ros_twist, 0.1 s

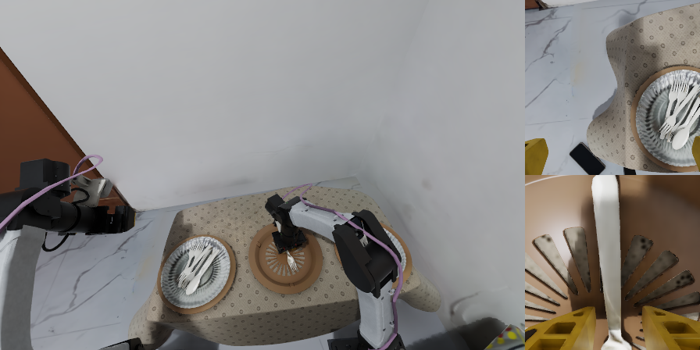R 311 -123 18, -1 -1 -100, 24 -97 1, 30. L 279 360 303, 47 2 -88, 2 -100 -1, 94. Camera -47 -26 795, 69 -2 -73, -5 -100 -2

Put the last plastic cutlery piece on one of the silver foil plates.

right_twist: {linear: {x: 0.000, y: 0.000, z: 0.000}, angular: {x: 0.00, y: 0.00, z: 0.00}}
right_gripper: {position: 0.030}
left_twist: {linear: {x: 0.000, y: 0.000, z: 0.000}, angular: {x: 0.00, y: 0.00, z: 0.00}}
left_gripper: {position: 0.094}
